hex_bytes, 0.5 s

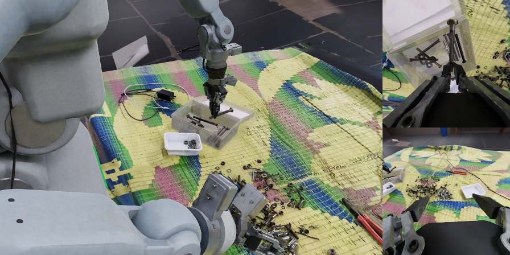R 142 575 470, 61 59 53, 65 2 -76, 101. L 76 711 1053, -1 100 -6, 59 -4 -80, 9. Camera 809, 0 59 81, 100 0 0

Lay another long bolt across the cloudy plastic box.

80080080080080080000080596094177288F4D3FFF
